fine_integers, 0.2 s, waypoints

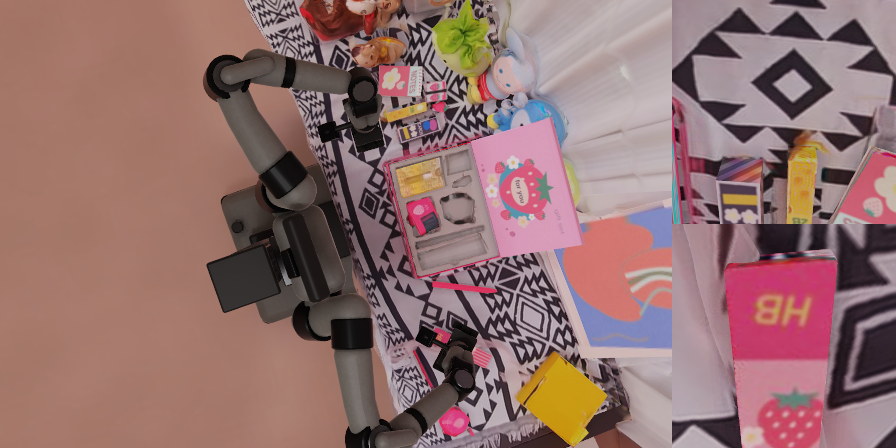R 305 -371 76, 1 0 -100, 71 70 1, 87. L 263 242 201, -1 0 -100, 4 100 0, 86. Base. Camera 123 79 2000, 0 -2 -100, 94 -33 1
30491,-37081,7616,12118,28877,45,8683,26284,24232,20058,-688,-31267,-37,8585,0,0,0

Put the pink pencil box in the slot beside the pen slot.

30490,-37072,7617,12116,28876,43,8784,26274,24109,20114,-720,-31271,5,8628,0,0,-7
